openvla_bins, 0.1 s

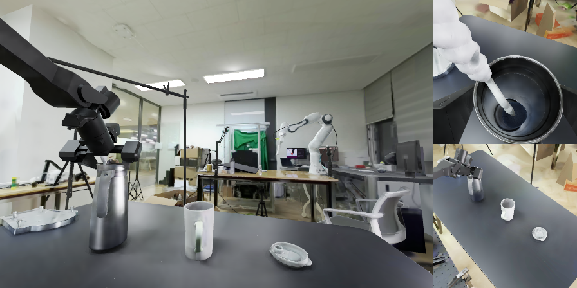R -318 69 494, -13 71 70, 99 3 16, 79. Camera 263, 1 -100 8

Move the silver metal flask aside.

128 130 128 128 128 128 192
